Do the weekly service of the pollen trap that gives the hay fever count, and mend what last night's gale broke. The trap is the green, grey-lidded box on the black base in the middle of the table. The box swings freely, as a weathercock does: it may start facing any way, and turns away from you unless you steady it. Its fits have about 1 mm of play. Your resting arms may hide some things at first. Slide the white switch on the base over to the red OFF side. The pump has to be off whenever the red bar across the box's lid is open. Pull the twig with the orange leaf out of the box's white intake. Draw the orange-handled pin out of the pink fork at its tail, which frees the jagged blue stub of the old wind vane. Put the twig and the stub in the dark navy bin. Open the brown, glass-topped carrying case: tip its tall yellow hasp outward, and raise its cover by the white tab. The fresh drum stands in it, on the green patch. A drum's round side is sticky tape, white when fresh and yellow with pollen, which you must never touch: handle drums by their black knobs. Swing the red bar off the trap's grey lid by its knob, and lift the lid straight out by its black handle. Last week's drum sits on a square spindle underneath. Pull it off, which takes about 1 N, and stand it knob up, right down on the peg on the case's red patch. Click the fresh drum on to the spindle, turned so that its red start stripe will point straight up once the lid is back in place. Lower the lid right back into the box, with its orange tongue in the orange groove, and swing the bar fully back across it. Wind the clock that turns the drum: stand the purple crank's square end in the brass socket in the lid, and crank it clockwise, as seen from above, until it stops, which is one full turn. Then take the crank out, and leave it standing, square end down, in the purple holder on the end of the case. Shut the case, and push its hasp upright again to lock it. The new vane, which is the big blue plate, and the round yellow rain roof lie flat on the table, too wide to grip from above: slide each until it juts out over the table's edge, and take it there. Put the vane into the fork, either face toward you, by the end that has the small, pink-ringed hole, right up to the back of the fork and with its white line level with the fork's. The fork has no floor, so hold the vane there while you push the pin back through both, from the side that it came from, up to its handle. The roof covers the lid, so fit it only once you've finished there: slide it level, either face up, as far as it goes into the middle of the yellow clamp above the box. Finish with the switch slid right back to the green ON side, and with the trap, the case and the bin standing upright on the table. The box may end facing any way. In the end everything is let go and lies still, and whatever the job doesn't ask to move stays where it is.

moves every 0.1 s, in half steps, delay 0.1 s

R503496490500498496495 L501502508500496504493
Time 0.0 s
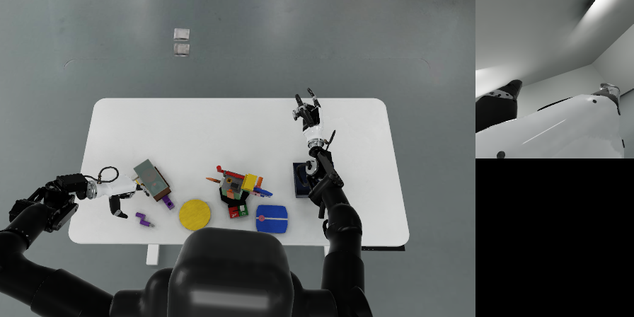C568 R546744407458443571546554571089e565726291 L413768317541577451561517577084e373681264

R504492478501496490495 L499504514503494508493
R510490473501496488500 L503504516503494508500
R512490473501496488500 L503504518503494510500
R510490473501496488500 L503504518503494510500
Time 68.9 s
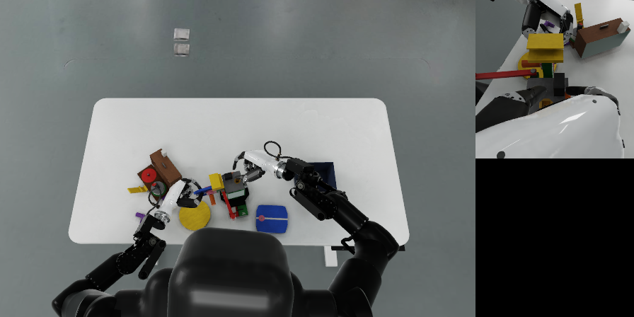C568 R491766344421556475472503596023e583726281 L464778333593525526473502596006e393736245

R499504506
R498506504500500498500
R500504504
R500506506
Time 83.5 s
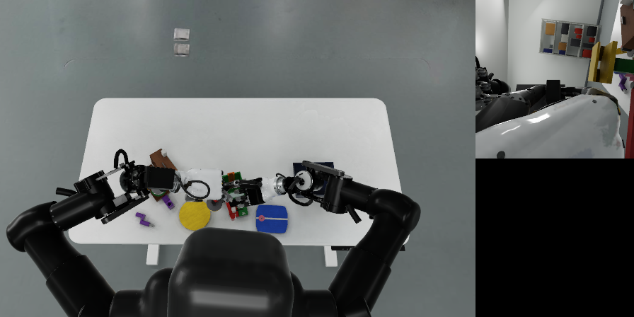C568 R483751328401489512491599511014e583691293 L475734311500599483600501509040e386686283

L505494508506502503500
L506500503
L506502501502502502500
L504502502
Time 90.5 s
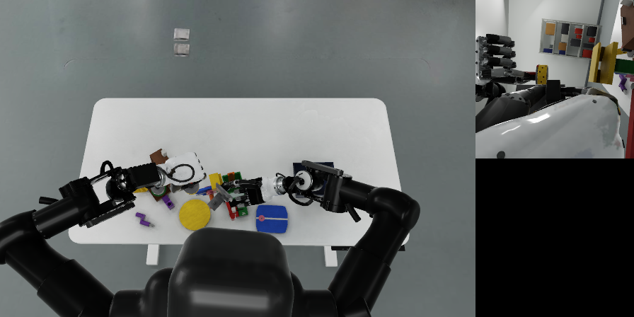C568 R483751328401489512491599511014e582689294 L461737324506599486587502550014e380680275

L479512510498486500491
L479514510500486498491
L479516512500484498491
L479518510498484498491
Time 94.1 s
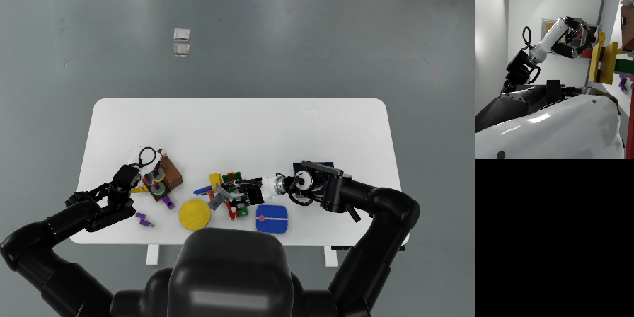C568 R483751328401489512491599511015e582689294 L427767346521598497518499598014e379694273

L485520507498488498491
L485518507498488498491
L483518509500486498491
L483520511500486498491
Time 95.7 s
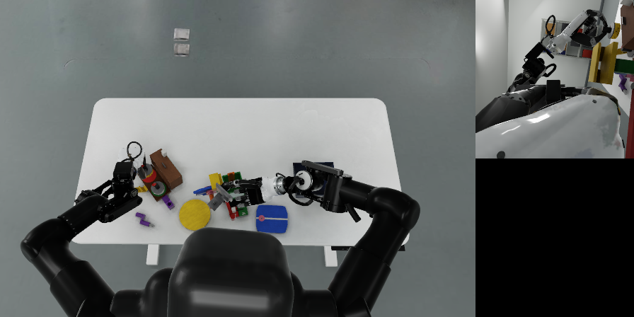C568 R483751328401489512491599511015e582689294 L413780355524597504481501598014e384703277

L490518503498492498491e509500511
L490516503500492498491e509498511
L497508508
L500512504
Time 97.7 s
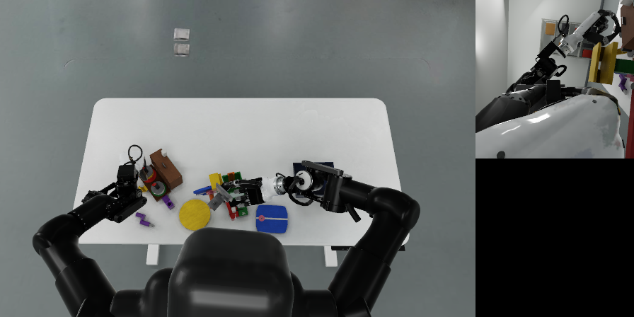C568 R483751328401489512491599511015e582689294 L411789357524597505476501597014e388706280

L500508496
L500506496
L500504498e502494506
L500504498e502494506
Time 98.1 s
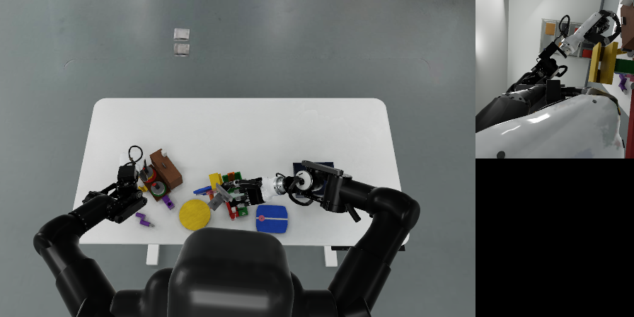C568 R483751328401489512491599511015e582689294 L411790356524597505476501597014e388706280

L500498504
L500498502
hold
hold
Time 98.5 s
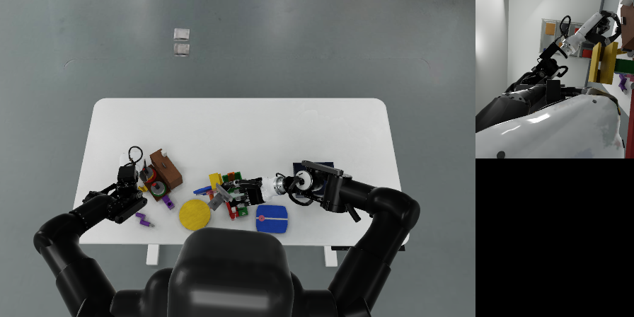C568 R483751328401489512491599511015e582689294 L411791356524597505476501597014e389706281

L502500500500500498491
L502500502501500494491
L500502502
L494506500
L496508498
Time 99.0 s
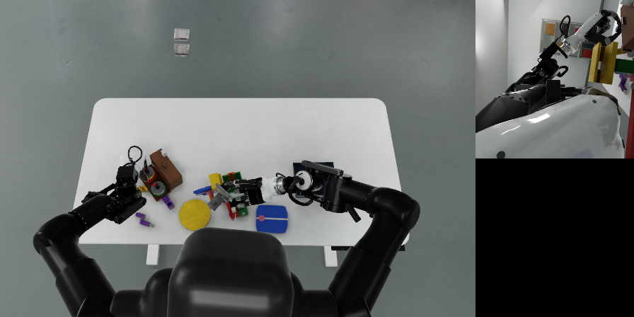C568 R483751328401489512491599511015e582689294 L411791357527596506476501597014e389706280

L500508498
L500508498
L500508498
L500510498
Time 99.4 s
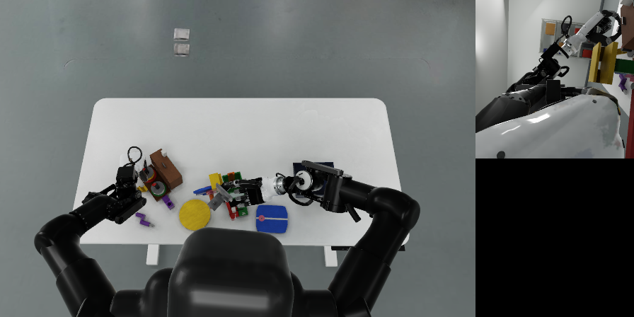C568 R483751328401489512491599511015e582689294 L411792357527596506476501597014e389706281

L500510498e507496507
L500508498e507494507
L502500504
L502502504
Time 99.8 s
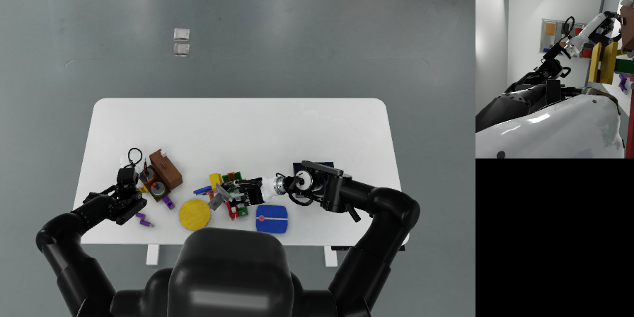C568 R483751328401489512491599511015e582689294 L411794356527596506476501597014e390706281

L502504502
L502504500
hold
hold
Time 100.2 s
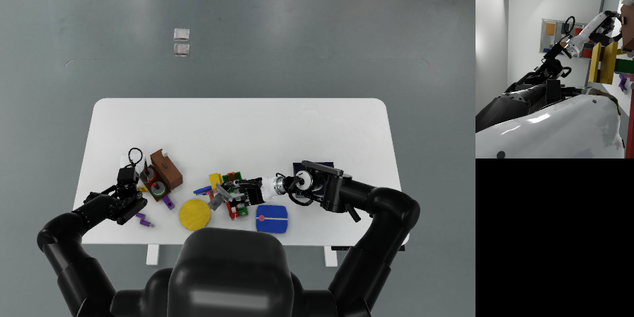C568 R483751328401489512491599511015e582689294 L411794357527596506476501597014e390706282

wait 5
L500500500500500500535
L500500500500500500535
L500500500500500500520
L500500500500500500505
hold
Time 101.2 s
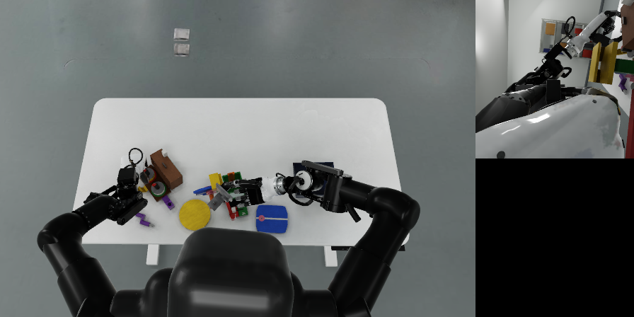C568 R483751328401489512491599511015e582689294 L411794357527596506476501597038e390706282

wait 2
L498488502
L498476502
L496468504
L494466504
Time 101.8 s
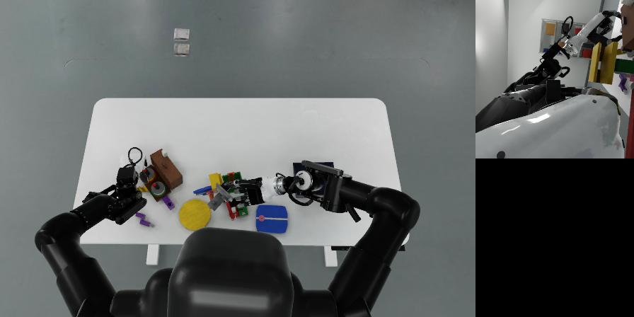C568 R483751328401489512491599511015e582689294 L411792356527596505476501597038e389705281

L491468507
L487470511
L487470513
L487470511
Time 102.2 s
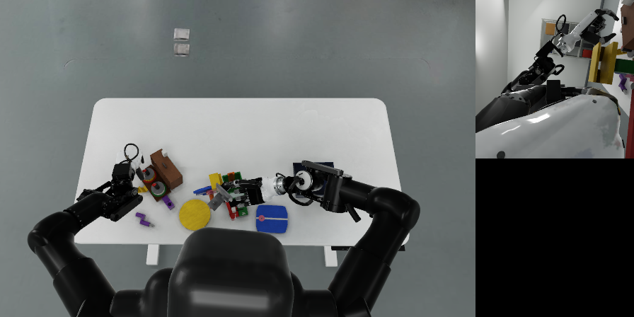C568 R483751328401489512491599511015e582689294 L409787358527596505476501597038e387701281

L487468511e494470504
L487468511e496468504
L491468517
L491474511
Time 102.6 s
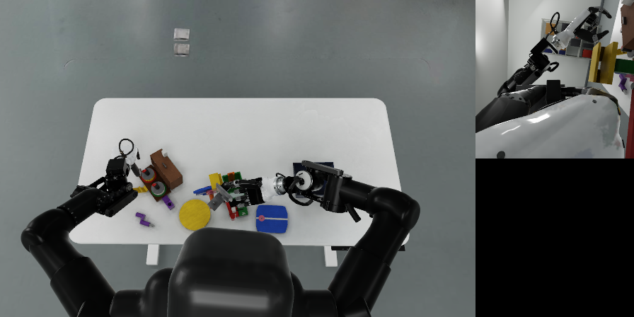C568 R483751328401489512491599511015e582689294 L407781359527596506476501597038e386697281

L489476507500502502500
L487472509
L487470511
L487470511
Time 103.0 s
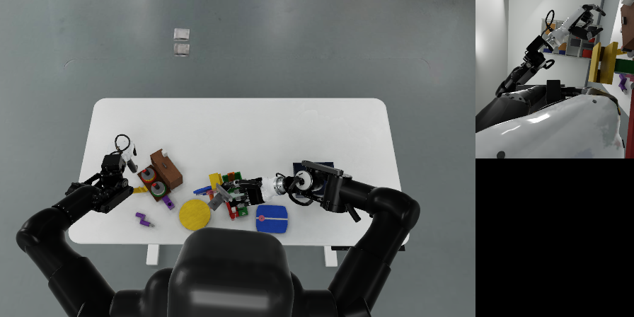C568 R483751328401489512491599511015e582689294 L405777361526596505477501597038e385694281

L487468511
L489474509
L489474509
L489472509e498474500
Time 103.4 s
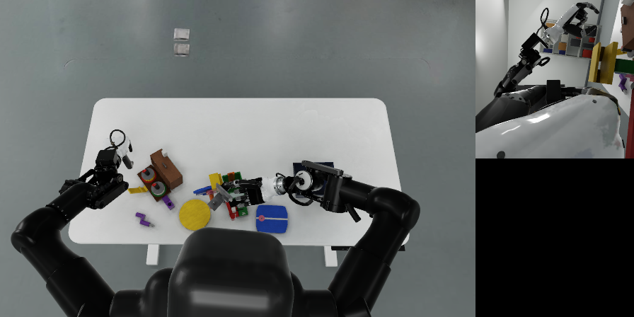C568 R483751328401489512491599511015e582689294 L403772362526596505477501597038e384691280

L487468511502502500500e498472500
L487460517
L485466511
L485470509
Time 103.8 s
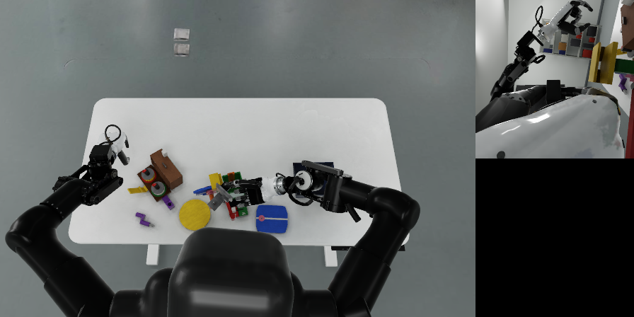C568 R483751328401489512491599511015e582689294 L400767364526596505479501598039e384687280

L487472509
L500478496500504500490
L511486483500506500490
L514490477500506500500
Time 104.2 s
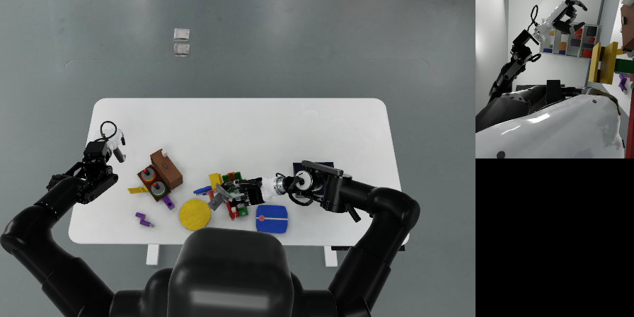C568 R483751328401489512491599511015e582689294 L400763363526596504480501598036e383685279

L512490477500506502500
L512490477500506502500
L514500481
L513512485
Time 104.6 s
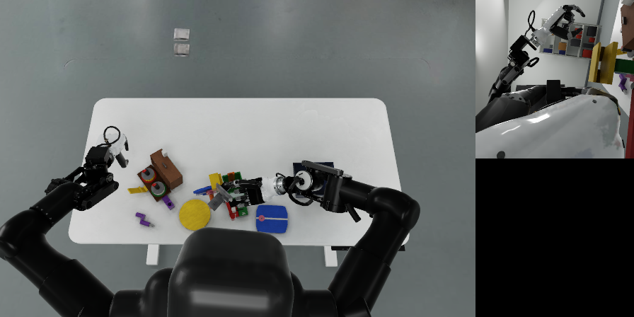C568 R483751328401489512491599511015e582689294 L403762359526597503485501599034e381683276

L515520485498502500500e505496508
L517522483e507496507
L523510492
L513508493
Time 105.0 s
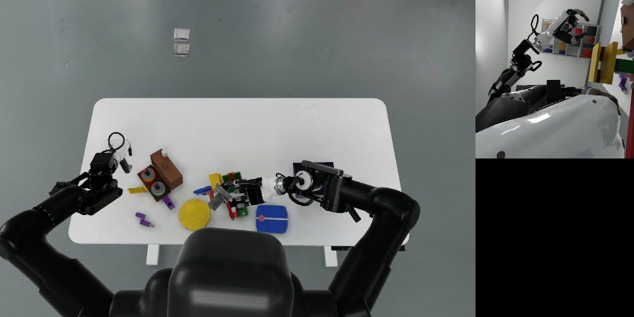C568 R483751328401489512491599511015e582689294 L405766356525597503485501599034e381683277

L511514489
L513520487
L517524485498502502500
L515520487
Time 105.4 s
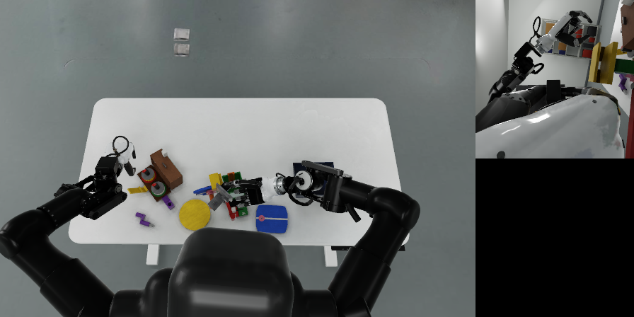C568 R483751328401489512491599511015e582689294 L408769354525597503485501599034e382684277

L515520489
L515522487
L517524483e511498513
L513518487e511494513
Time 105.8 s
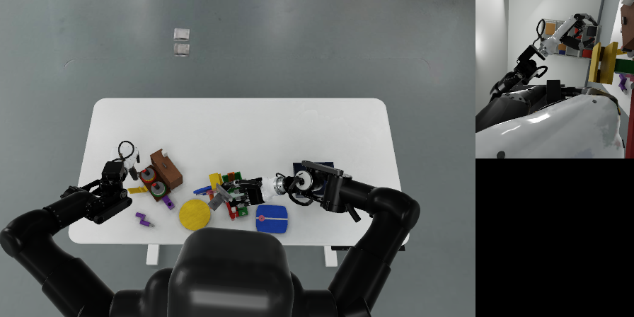C568 R483751328401489512491599511015e582689294 L410774351524597502486502599034e383686279

L520508498
L518514495502502500500
L517524485
L513518487
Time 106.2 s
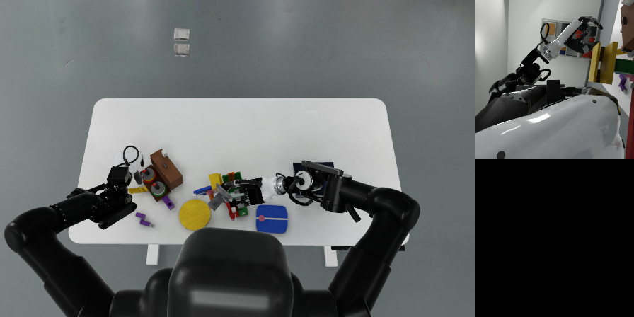C568 R483751328401489512491599511015e582689294 L413777350524597503486501599034e384687281

L513518489
L513518489e513498515
L513522487e515496517
L520508498
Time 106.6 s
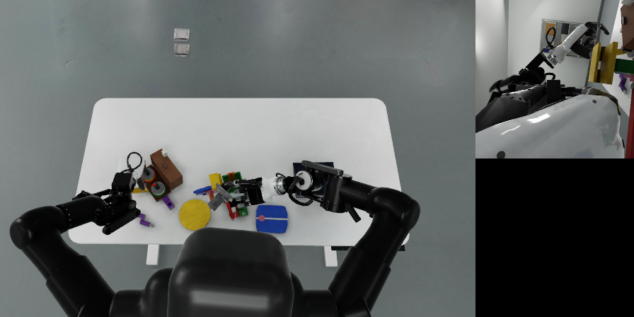C568 R483751328401489512491599511015e582689294 L415781347524597502486502599034e386688282

L516510497
L511512491
L509514489498502500500
L509514491e513496513
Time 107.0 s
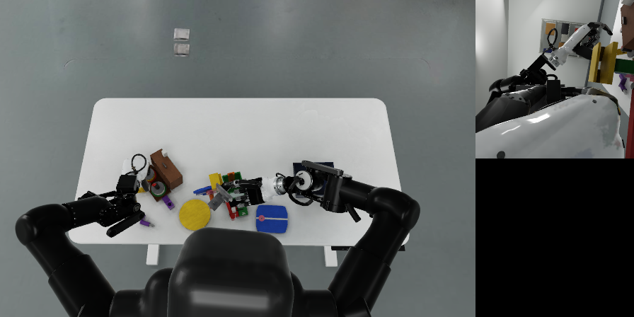C568 R483751328401489512491599511015e582689294 L417783346524597502487501599034e388689284

L507512493e515492515
L512500503
L508502501
L504506498
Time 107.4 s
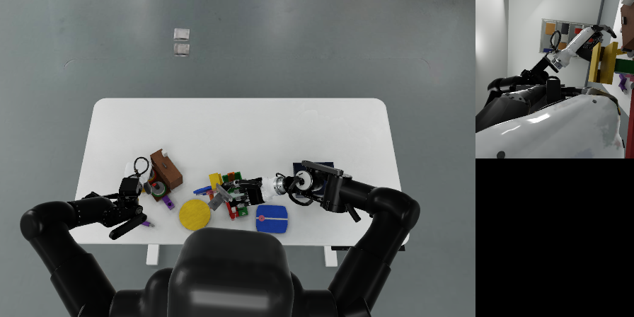C568 R483751328401489512491599511015e582689294 L419785345524597502487502599034e390689286

L504506496
L504506496e517490513
L504506496e519488516
L515496507
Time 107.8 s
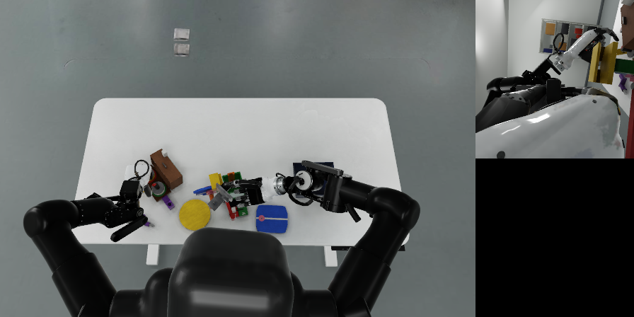C568 R483751328401489512491599511015e582689294 L419788343524597501487502599034e391689287

L508500503
L502504500
L502504498
L502506496
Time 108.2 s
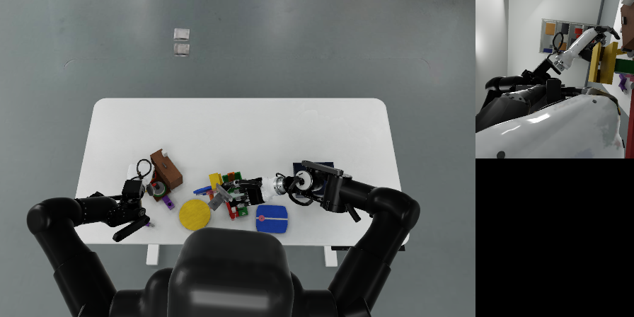C568 R483751328401489512491599511015e582689294 L420788344524597502488501599034e393688289

L502506496e515492511
L502506496e517492513
L512496505
L508500501
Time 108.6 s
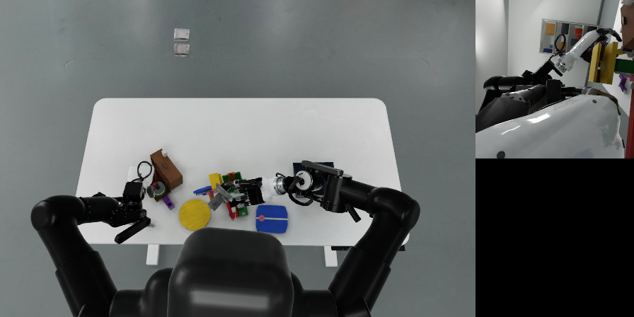C568 R483751328401489512491599511015e582689294 L421789343524597501487502599034e395688290

L504502498
L502502498
hold
hold
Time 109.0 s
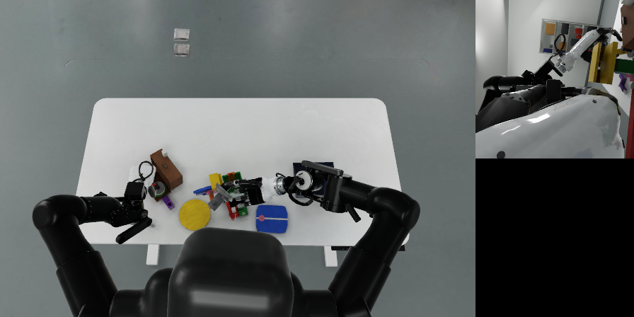C568 R483751328401489512491599511015e582689294 L421789343524597502487501599034e396688290

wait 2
L500506500500498500494
L498510500500496500494
L498510500
L500508502500496498500
L500508502
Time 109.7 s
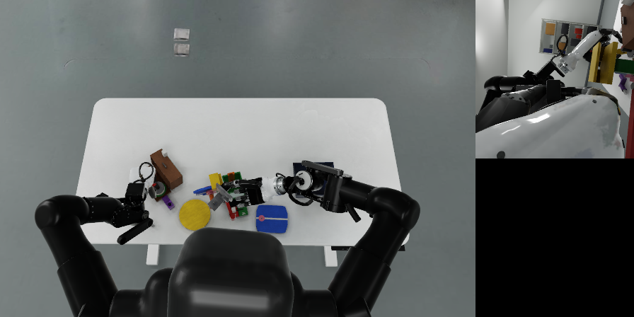C568 R483751328401489512491599511015e582689294 L421791342524597502485502599029e396690291

L500506502502496498500
L500506502e513500509
L500506502500496500500e515498511
L507498509
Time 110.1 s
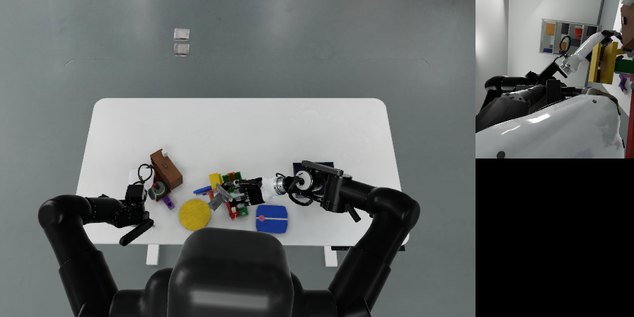C568 R483751328401489512491599511015e582689294 L420793342525597503482502598029e397691291

L505500508
L500502504
L502504502
L502506502
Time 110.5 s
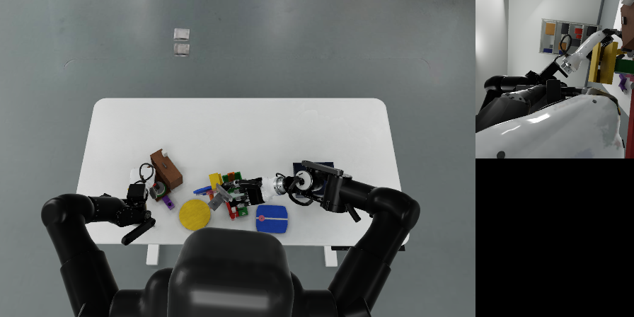C568 R483751328401489512491599511015e582689294 L421793343525597503482501598029e399691292

L502506502
L500506500
L500504502
L500502502e510498505
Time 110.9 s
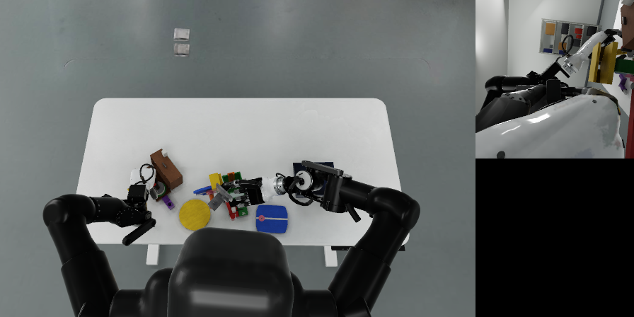C568 R483751328401489512491599511015e582689294 L421795343525597503482501598028e399692292

Le510496505
L507496507
L504496506502500500475
L502496504502500500475
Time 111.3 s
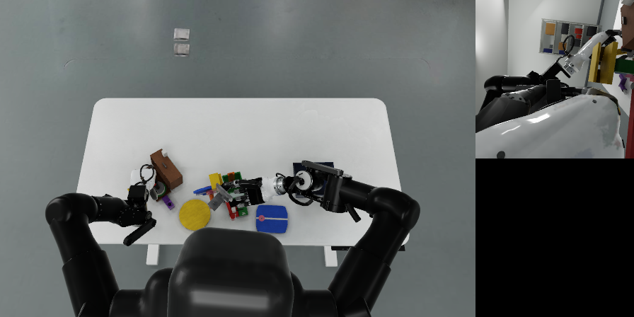C568 R483751328401489512491599511015e582689294 L421795343525597503482502598021e400692293

L500498502500500498491
L500498502500500498491
L500498502500500500491
hold
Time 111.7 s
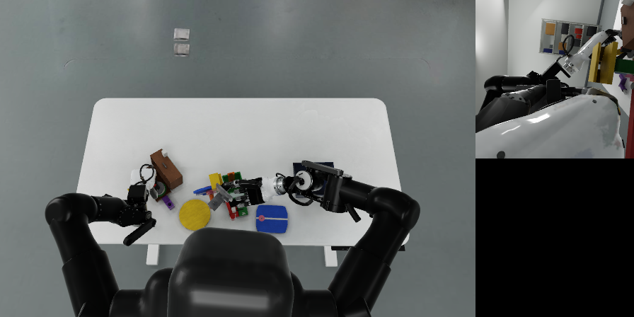C568 R483751328401489512491599511015e582689294 L421795343525597503482501598014e400692293

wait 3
L500486502
L500474502
L500468502
L500468502
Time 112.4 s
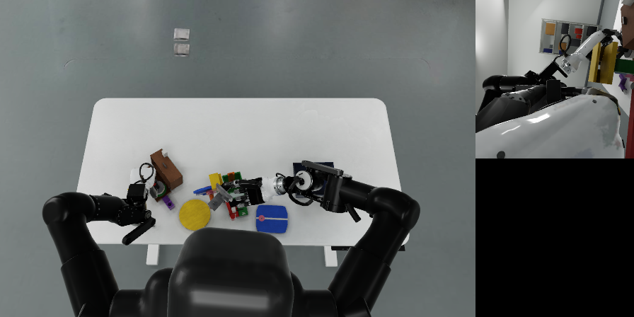C568 R483751328401489512491599511015e582689294 L421792343525597503482502598014e399689292

L498468502500502500491
L498468500
L496478502
L500480500502506502491e504476502
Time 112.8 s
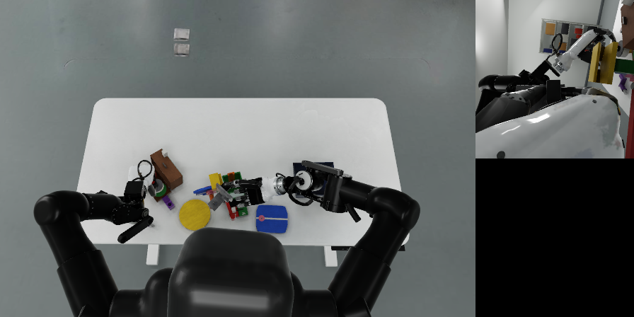C568 R483751328401489512491599511015e582689294 L422786343526597502483502599014e398684292

L503476494502512502491e504470500
L514468497502514500491
L508468497502512500491
L506470496500512500491
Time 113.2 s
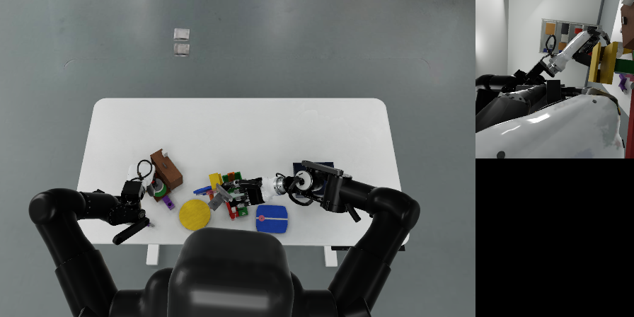C568 R483751328401489512491599511015e582689294 L423782341525597501491501600014e398679291

L504478496500508500491
L506478496502510500491
L509476491502514502491
L511474493500514502491
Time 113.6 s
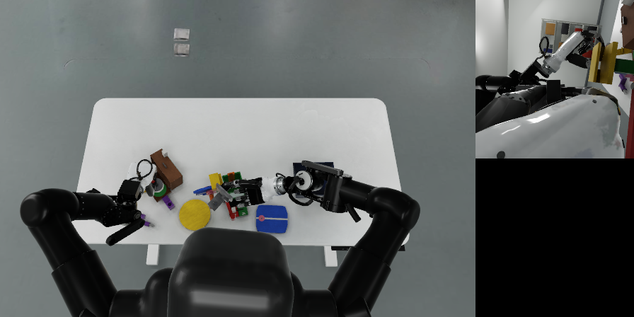C568 R483751328401489512491599511015e582689294 L424778339524597499500501600014e397675290

L513474493500516500491
L511474493502516500491
L511474493502514502491
L515474493500514502491
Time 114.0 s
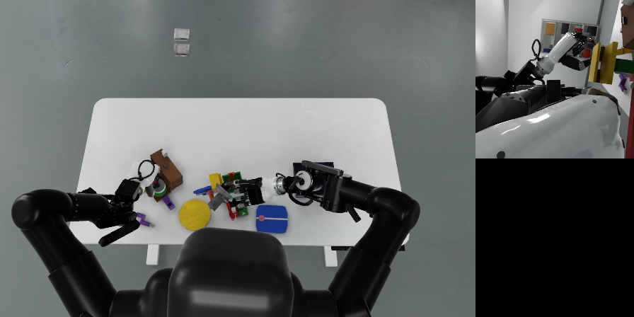C568 R483751328401489512491599511015e582689294 L427773337523597497511501599014e396670288

L517476493500516500491
L515476493502516500491
L513478493502514500491
L515478493500514500491
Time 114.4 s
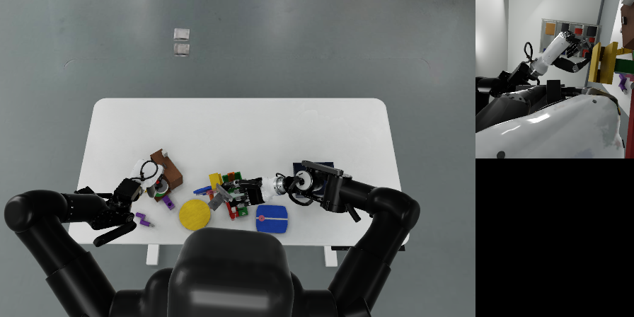C568 R483751328401489512491599511015e582689294 L430769336522597494523501597014e395666286

L517478493500514502491
L517478493502516502491
L517478491502516500491
L515480493500514500491
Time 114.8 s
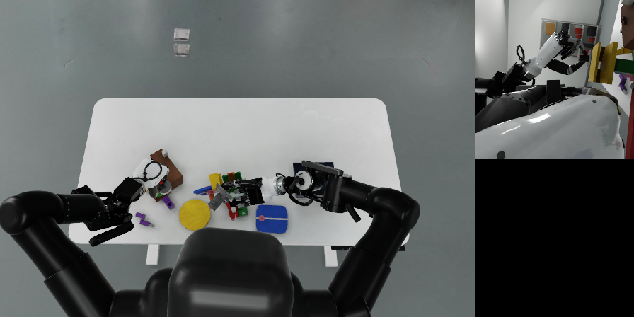C568 R483751328401489512491599511015e582689294 L434765334520598492534501594014e395663285

L515480493500514502491
L517478493500514502491
L519478490500516500491
L519478492502516500491
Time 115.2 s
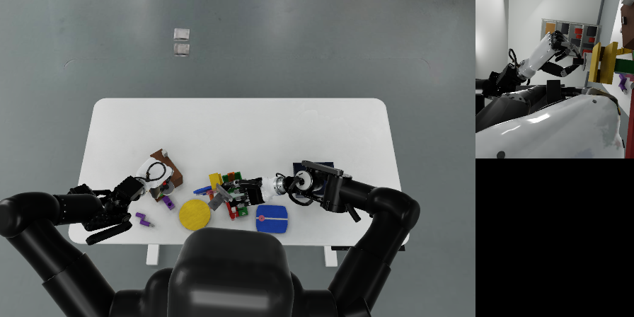C568 R483751328401489512491599511015e582689294 L438761332518598490544502590014e395660283

L515482493502514502491
L515482491500514502491
L517480491500516500491
L519478492502516500491
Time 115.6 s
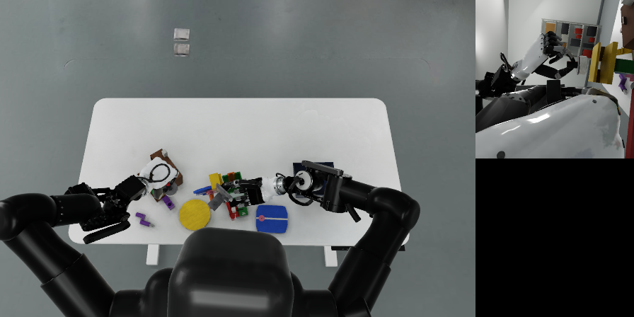C568 R483751328401489512491599511015e582689294 L441757330516598488554502584014e395657281

L519478492502516502491
L517482493500514502491
L517482493500514500491
L519480490500516500491
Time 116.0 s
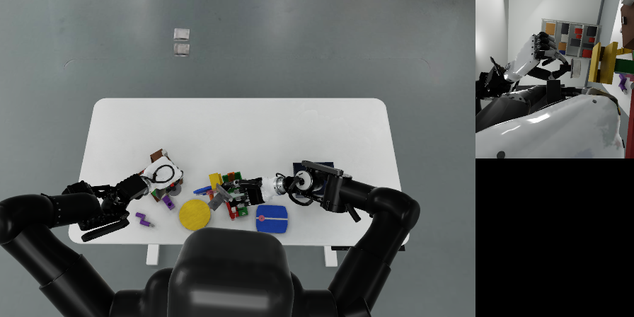C568 R483751328401489512491599511015e582689294 L445753328513598487563502578014e396654280

L519478490502516500491
L519478492502516502491
L517482493500514502491
L519480492500516500491
